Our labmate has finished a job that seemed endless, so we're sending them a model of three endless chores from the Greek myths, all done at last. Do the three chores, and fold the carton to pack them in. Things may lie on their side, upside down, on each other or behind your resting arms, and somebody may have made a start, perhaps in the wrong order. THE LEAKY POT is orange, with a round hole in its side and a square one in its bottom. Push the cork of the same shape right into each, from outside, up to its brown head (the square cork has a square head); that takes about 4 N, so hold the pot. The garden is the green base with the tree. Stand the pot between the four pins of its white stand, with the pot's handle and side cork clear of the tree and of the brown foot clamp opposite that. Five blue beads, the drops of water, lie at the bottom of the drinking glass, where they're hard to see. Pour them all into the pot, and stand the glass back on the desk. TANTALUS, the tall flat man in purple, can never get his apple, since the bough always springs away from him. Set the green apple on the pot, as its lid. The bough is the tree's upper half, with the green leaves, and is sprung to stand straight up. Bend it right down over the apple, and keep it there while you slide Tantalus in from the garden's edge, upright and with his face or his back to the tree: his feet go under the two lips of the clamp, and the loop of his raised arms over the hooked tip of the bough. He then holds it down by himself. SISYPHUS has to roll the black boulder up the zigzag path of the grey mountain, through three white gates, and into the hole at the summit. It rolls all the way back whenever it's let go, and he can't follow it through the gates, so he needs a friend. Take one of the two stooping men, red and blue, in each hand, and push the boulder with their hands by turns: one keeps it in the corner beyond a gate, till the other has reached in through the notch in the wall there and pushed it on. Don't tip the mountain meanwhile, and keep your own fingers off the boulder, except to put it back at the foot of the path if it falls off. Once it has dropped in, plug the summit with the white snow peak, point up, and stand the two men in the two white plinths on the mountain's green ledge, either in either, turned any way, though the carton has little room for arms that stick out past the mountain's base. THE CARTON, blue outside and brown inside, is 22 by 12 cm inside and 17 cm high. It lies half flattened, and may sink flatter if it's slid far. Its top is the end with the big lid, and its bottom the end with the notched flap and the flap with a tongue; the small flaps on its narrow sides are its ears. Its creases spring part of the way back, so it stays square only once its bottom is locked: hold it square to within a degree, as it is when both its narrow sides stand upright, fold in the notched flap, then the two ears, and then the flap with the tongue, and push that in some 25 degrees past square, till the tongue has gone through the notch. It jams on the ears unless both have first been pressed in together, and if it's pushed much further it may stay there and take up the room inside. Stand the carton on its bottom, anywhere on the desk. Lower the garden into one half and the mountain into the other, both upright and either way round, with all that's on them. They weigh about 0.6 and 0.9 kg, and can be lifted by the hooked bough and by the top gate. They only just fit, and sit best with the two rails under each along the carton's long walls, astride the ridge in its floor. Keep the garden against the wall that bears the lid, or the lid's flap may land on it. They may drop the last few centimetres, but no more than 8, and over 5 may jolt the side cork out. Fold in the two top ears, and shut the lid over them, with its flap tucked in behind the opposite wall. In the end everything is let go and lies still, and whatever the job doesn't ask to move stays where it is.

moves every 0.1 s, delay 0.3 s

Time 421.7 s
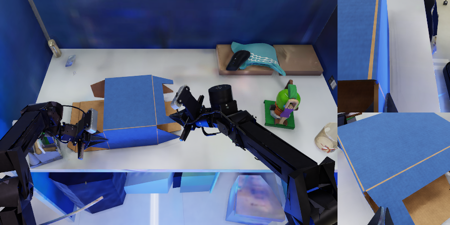C556 R500675367419548535540500592000 L451696357586550506508498400002

R491499507500499499500 L500499492502504501498
R492498506 L500499493502504501498
R491497506500498500500 L500499493502504501498
R491498505 L501499493502504501498
R492498504499498500500 L501499494502503501498
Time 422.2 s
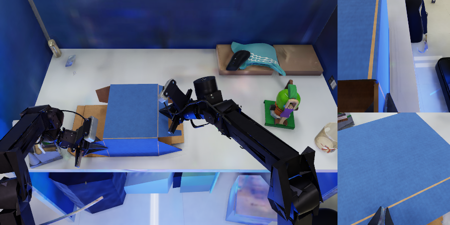C556 R493676372421551533539500592000 L452696350587550499500498400002

R492497504 L501499494501503501498
R492497504500498499500 L501499493501503501498
R492498504 L501499493501503501498
R494498502 L500500495502503501498
R496498501 L500500497502502501498
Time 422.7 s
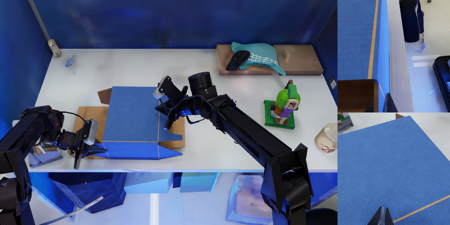C556 R490676375421552532538501593000 L452696347587550497497499400002

R498497500
R498497500
R498497500
R498497500
R498497500
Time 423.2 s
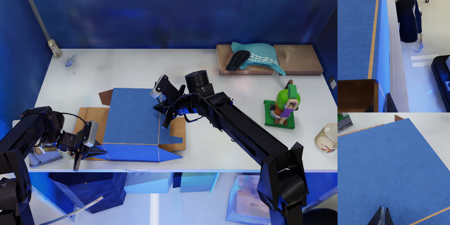C556 R489676376421553531537501593000 L452696346587550495495499400002

R498497500
R498497500
R498498499
hold
hold
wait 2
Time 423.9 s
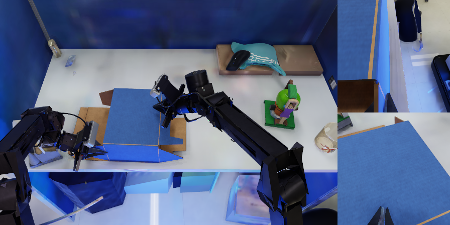C556 R488675376421553531537500593000 L452696346586550495495499400002

R499506500
R500514500
R500519500
R500520500
R500511501 L500500501500500501514
R500506501 L500500501500500501508
R501506500 L501498501
R502506500 L501496502
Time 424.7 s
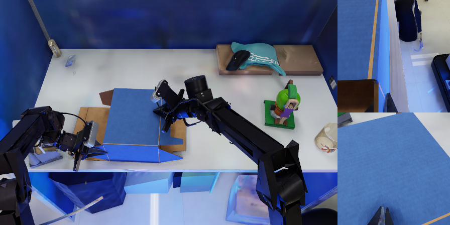C556 R488681376421552531536501593000 L452696346586550495495499400002

R502506501 L501496502500499497500
R502506501 L502496502500499497500
R502506501 L502496502500499497500
R502506501 L502496502500499497500
R502506501 L502496502500499497500
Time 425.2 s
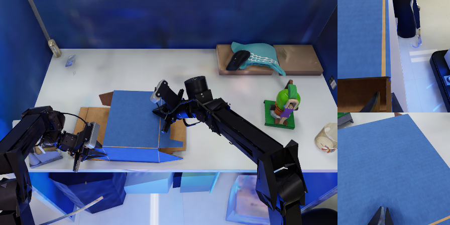C556 R488681376420551531536500593000 L452697345584553494493499400010

R502505501 L505492502501499500500
R502505501 L508489502501499502500
R502505501 L510486502501499504500
R502505500 L510487502500498504500
R502505500 L506491502
R502505500 L503494503
R502505500 L502496503500498497490
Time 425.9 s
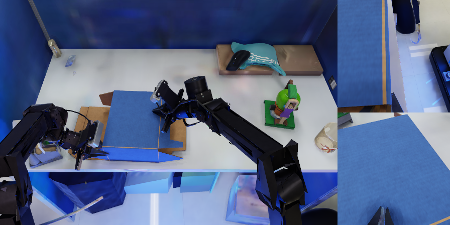C556 R487681376420551531536500593000 L454695345581558493492499400010

R502505500 L502496503500498497490
R502505499 L502496503500499497500
R501505498 L502496502500499497500
R501505498 L502496501499498497500
R501505498 L502496501499498496497
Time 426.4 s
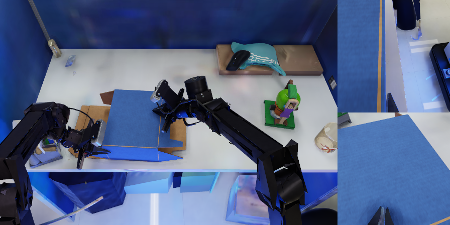C556 R488681376420551532536499593000 L455694345579561494493500400004

R501504498 L502496501499498496497
R501492498 L503496501499498496497
R502480498 L503496501499499497497
R512480492499499499500 L503496501499499497497
R521479488502497500500 L502496501498498497497
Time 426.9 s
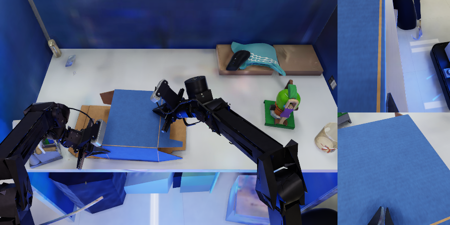C556 R488681376420552531536500593000 L455694345579561494492501400004

R524481486503496501500 L502497500498498497497
R522484488503497501500 L502497500498498497497
R516487489503496501500 L502497500498498497497
R508486493504497502500 L502497500498498497497
R505485494504497502500 L502497500497498497497
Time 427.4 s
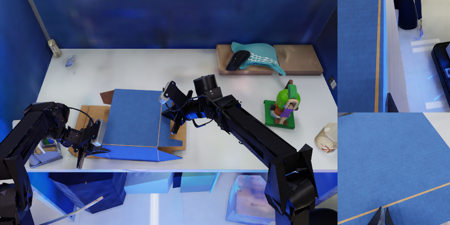C556 R496679371423558528536503593000 L455693346579561495493502400003

R506485496504497502500 L502497499497498497498
R506485496504497503500 L502497499497498497498
R506486497504498503500 L502497499497498497498
R504486496504498503500 L502497499497498497498
R503485497504497503500 L502497499497498497498
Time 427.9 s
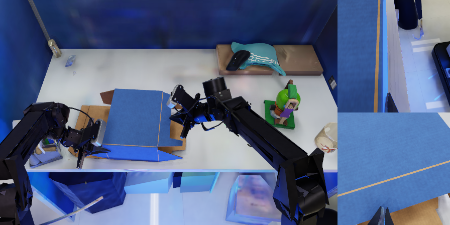C556 R502680368424559525533503594000 L455693346579561495493502400003

R503485497504497503500 L503497499497499497498
R503486497504498502500 L503497499498499497498
R500486499504498502500 L502498500
R498486501504498503500 L502499500
R498486502504499503500 L502499500
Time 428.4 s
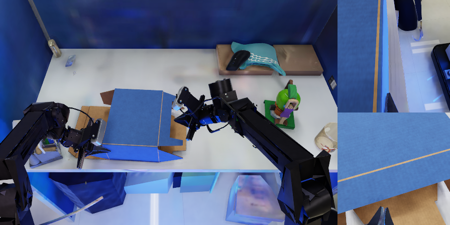C556 R506680366424560524532503595000 L455693346580560495493501400003

R498486502504499503500 L502499500
R497486502504499503500 L502499500
R497485502504499503500 L502498501
R497485502504499503500 L501499501
R497486502504499503500 L501499501
R497485502504499503500 L501499501
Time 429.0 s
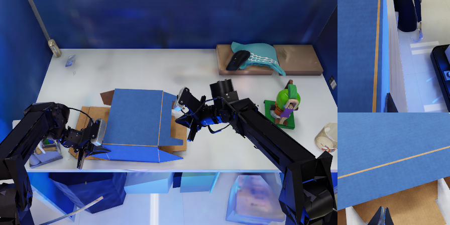C556 R506680365424560524532503595000 L456693345580560495494500400002

R497485502504499503500 L501499501
R497486502504499503500
R497486502504499503500
R497485502504499503500
R497485502504499503500
R497485502504499503500
R497485502504499503500
R497486502504499503500
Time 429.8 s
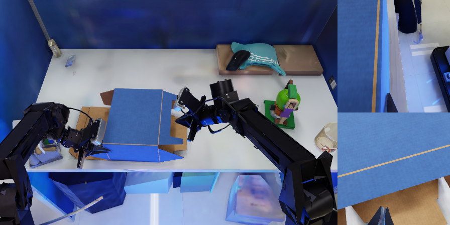C556 R506680365424560524532503595000 L456693346581559495494500400002

R497488502504499503500
R498492502502499502500
R499494502
R499495501
R499497501
R499497501
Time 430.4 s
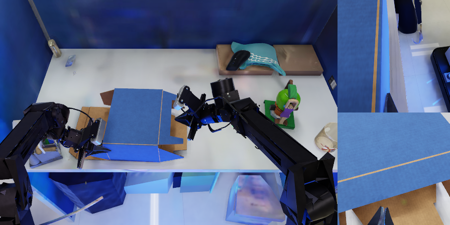C556 R506677365423558525531501595000 L456693346581558495494500400002

R499498500
R499497501
R489507502 L501501500
R480516504 L501503500500500502498
R482523505501500502500 L501504500
R488523504 L500506500501500503498
R490517504505501508500 L500504500
R490518504506501514500 L500503499
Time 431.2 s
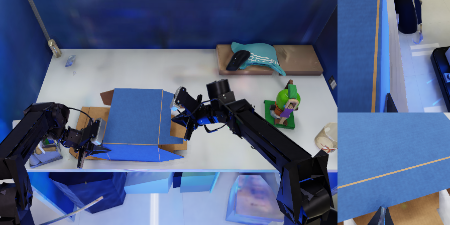C556 R502681366422557524531501595000 L456693346581559495494500400002

R490514504507501518500 L500503499
R490510503507500519500 L500502499
R489505502507500520500 L500502499
R487502501508499520500 L500503499
R487498502507499518500 L500503499
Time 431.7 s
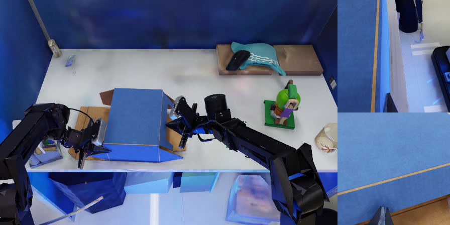C556 R498688367413540529531500595000 L456694346581559496495500400002

R487495502507500516500 L500503499
R504497504503501508500 L500503499
R521500506501501500500 L501503498501502502498
R528502506499501496500 L501503498
R533504513499503494500 L499502499
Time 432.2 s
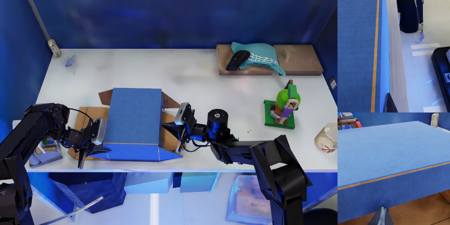C556 R495690368406514532533501594000 L456694346581559496496499400002

R531505517499503493500 L498503500
R527505517499502494500 L498503500
R524504522499502494500 L498502500
R520506527498501493500 L498502500
R519509529497501493500 L498503500
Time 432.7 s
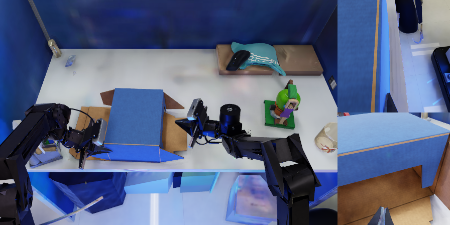C556 R507693374409521535536502593000 L456694346581559496495500400002

R520512529497501493500 L498503500
R520511530497502493500 L498502500
R519510529497502494500 L498502500
R512510532498501496500 L498503500
R506510535499500497500 L498503500
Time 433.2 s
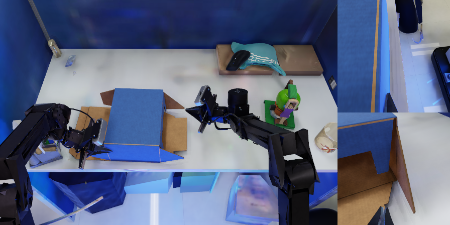C556 R517695388413531537539501592000 L456694346581559496495500400002

R502509531 L498502500
R487508518 L498502500
R474507508 L498503500
R469505495 L498502500
R469502485 L498502500
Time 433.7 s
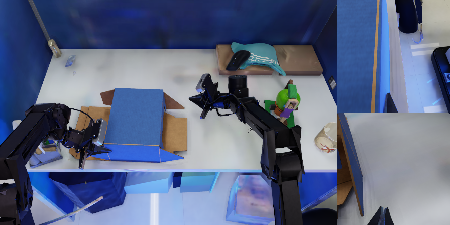C556 R520699404415537537540500591000 L456694346581559496495500400002

R480498477 L498503500
R488491474503502501500 L498503500
R484492475503501501500 L498502500
R477494479503501501500 L498502500
R467497484 L498502500
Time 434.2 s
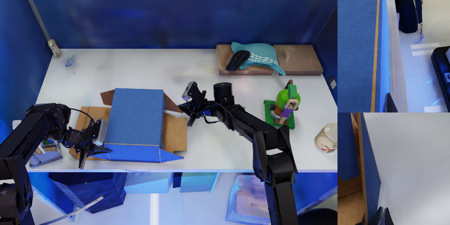C556 R509704396415539536540502592000 L456694346581559495495500400002

R464497489 L498503500
R486494489 L498503500
R504491484502497502500 L498503500
R520488480502496502500 L498502500
R527486480503497501500 L498502500
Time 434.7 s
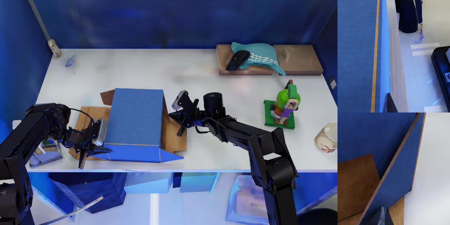C556 R500705388417539539543501590000 L456694346581559496495500400002

R528487484503499501500 L498503500
R518489477503500501500 L498503500
R510491469503501501500 L498502500
R507491466503501501500 L498502500
R504491479503501501500 L498503500
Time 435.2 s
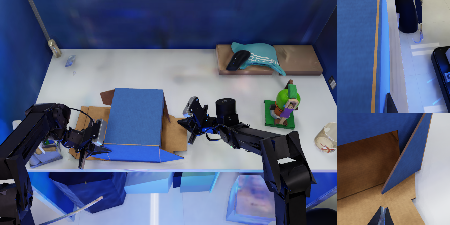C556 R510702378416539537541503591000 L456694346581559496495500400002

R505492480503502500500 L498503500
R506494473503503500500 L498502500
R506494466502503500500 L498502500
R504493479503502501500 L498503500
R504494479503502501500 L498503500
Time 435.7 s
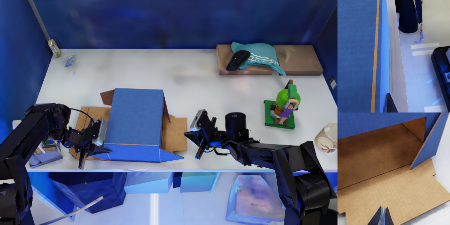C556 R514700364416538539543502590000 L456694346581559496495500400002

R505496472502503500500 L498503500
R505495466502503500500 L498503500
R502495480502502501500 L498503500
R493500483 L498503500
R485505478 L498502500
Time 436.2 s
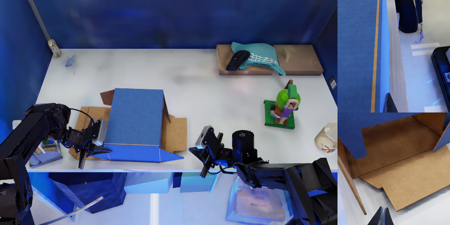C556 R518700348418538541546502589000 L456694346581559496495500400002

R485504480 L498502500
R479501497503502501500 L498502500
R471500508503502501500 L498503500
R476501520 L498503500
R487500531 L498502500
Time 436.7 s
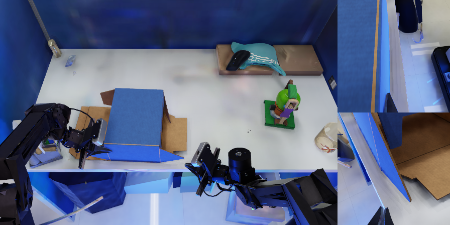C556 R513702337417538541546502589000 L456693346581559495494500400002

R492501536 L498502500
R492503534 L498503500
R485504530 L498503499
R479505527 L498503500
R482502522501499500500 L498503499
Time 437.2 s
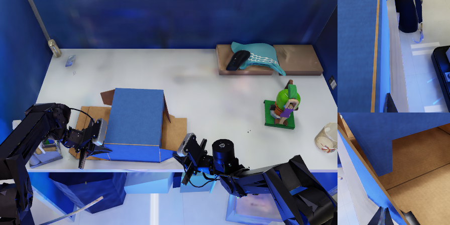C556 R503702348417537542546501589000 L456693346581559495494500400002

R485498516501495501500 L498503499
R506492512502488502500 L498503499
R523488509503483502500 L499503499
R523490505502486502500 L499502499
R519494506501487501540 L499502499
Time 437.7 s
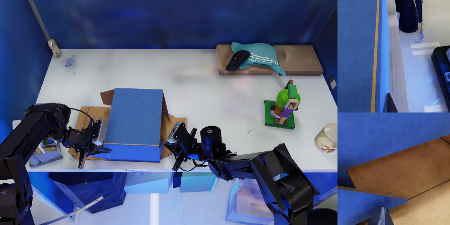C556 R496704358416537539543502590000 L456693346581559496495500400002

R516495507501487501540 L499503499
R518495509501488502540 L499503499
R514498509501491501540 L499503499
R508499507500493501540 L499502499
R506498507500494501529 L499502499
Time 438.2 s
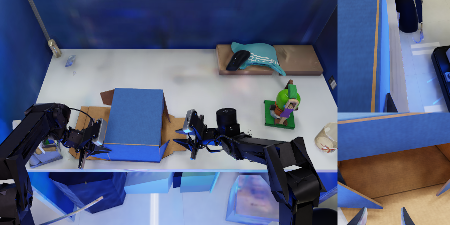C556 R506699364408533522523501597037 L456693346581559496495500400002

R504498505500495502513 L498502499
R505499504500496502500 L498502499
R505499505501496501500 L498502499
R504498505501496501500 L498502499
R504498504500497501500 L498502499
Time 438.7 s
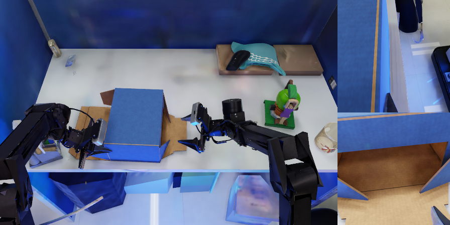C556 R510698368406532514515501599087 L456694346581559496494500400002

R503499503500497502500 L499502499
R502500501 L499502499
R500500500 L499502500
L499502500
L499502500
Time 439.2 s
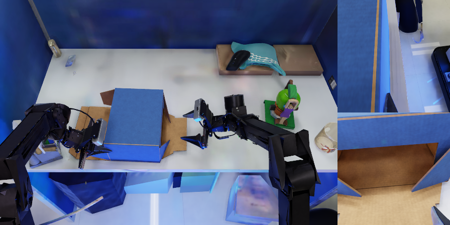C556 R512698371406531511511501599087 L456694346581559496494500400002

L499502500
L499502499
L499502500
hold
hold
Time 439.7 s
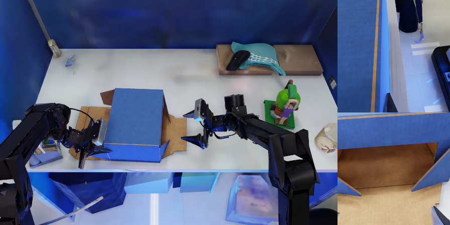C556 R512698371405531510511501599087 L456694346581559496494500400002

L499502499
L499502499
hold
hold
hold
L499502500
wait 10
R495508500
R490516501
R487522502
R486523502
R480514504
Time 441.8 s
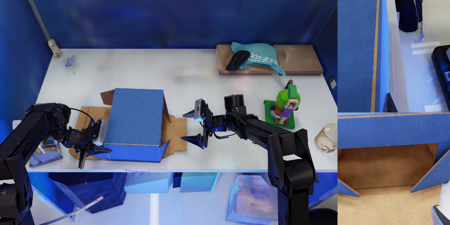C556 R511699371405530510510500599087 L456694346580559496494500400002

R474506505
R468500505
R468499506
R467500505
R464500503
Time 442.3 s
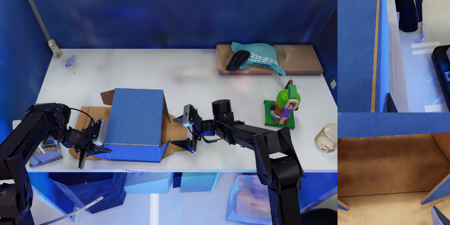C556 R502706371405530509509500600087 L456694346580560496494500400002

R491500500
R518500498
R526500497
R531496498
R534496496
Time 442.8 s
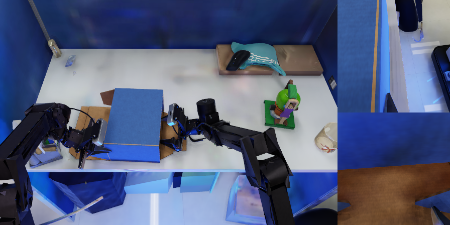C556 R492706372405530509510501600087 L456694346580560496494500400002

R528497495
R530497496500500499500
R533496495500500498500
R528495495
R530496495500500498500
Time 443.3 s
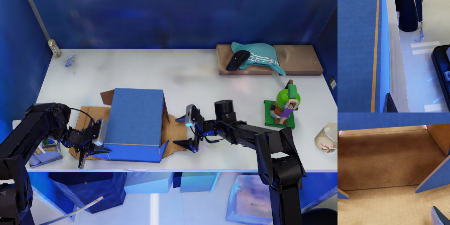C556 R507706372405530510511501599087 L456694346580560496494500400002

R533495494499500497500
R527494494
R515503496500500497500 L498500500500500498498
R502514497499499495500 L497499500499500496498
R494519498499499494500 L496498500499500493498
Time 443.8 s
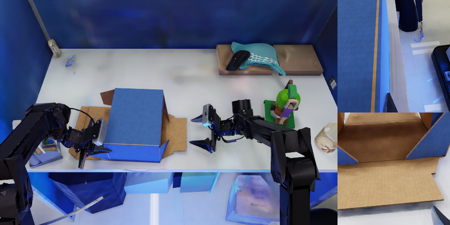C556 R522705371406533511511501599087 L456694346580560496494500400002

R494522499498500494500 L495498500499499491498
R489514500498501495500 L496498500499499493498
R484506501499501496500 L498499500499499496498
R480502501 L499499500499499498498
R480501501 L500499500499498498498
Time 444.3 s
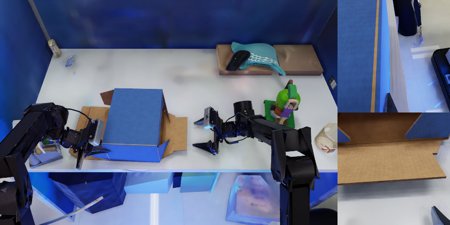C556 R523710370408538510511500599087 L455693346583556494493501400002

R487494500499502497500 L501499500499498499498
R492487499499502495500 L502500500499499501498
R494482500499501496500 L503500500499499503498
R493481500499501497500 L502500501499498504498
R492481500 L502500501499498504498
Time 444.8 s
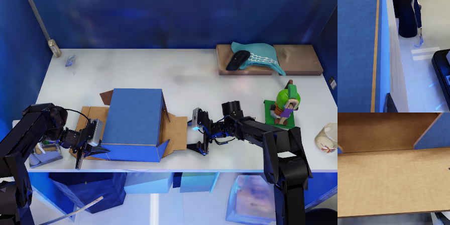C556 R514711370409541509510500600087 L455693346584555495493502400002

R490480500 L502500501499498504498
R487480500499500503500 L501500501499498502498
R485482500499500505500
R485482499500499506500
R483481498501498508500
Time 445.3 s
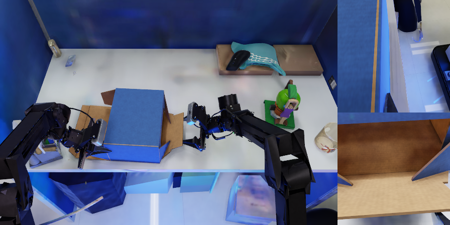C556 R511704371411545510511500599087 L456694346580560495493501400002

R482481497501498508500
R481480496502497509500
R484483496502497507500
R486486496501497506500
R487487496500497506500
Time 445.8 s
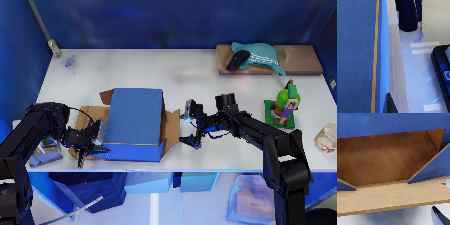C556 R507701372410541512514501599087 L456694346580560495495500400002

R486488496501497507500
R485488496501497507500
R486488496501497506500
R489490496500497505500
R492492495500497504500
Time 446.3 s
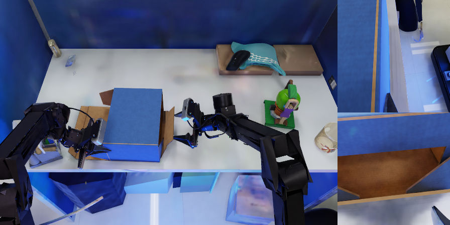C556 R504699372407535513514500599087 L456694346580560495495500400002

R494493495500498503500
R494493495500498502500
R494493495500497502500
R494493495500497502500
R494493495500497502500
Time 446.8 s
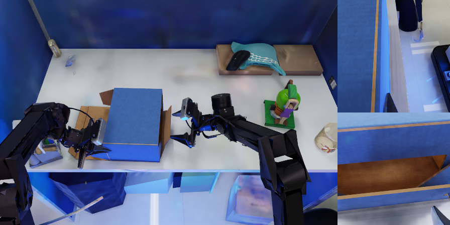C556 R502698372406532513513500599087 L456694346580560495495500400002

R494493495500497502500
R494493495500497502500
R494493495500498502500
R494493495500498502500
R494493496500498502500
R494493496500497502500
